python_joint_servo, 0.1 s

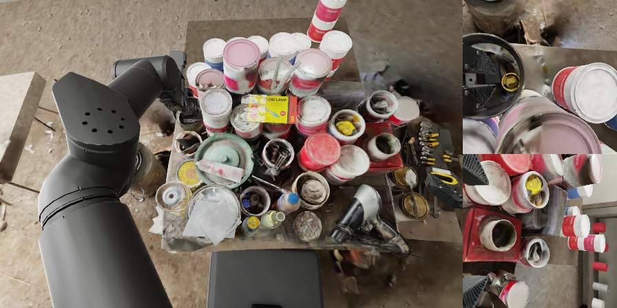R joints 25 -12 -31 -156 -4 71 42, 378 -324 320, 79 23 -57, 29 -96 1, 108. L joints 94 142 64 -46 120 44 12, 597 394 144, 33 2 -94, 8 -100 1, 17. Camera 171 204 845, 35 2 -94, 9 -100 1
right.servo_j([0.437, -0.214, -0.543, -2.719, -0.068, 1.232, 0.725])
right.gripper.move(0.108)
left.servo_j([1.641, 2.484, 1.123, -0.798, 2.092, 0.764, 0.202])
left.gripper.move(0.017)

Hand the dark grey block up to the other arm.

left.servo_j([1.634, 2.471, 1.133, -0.812, 2.120, 0.786, 0.221])
left.gripper.move(0.052)
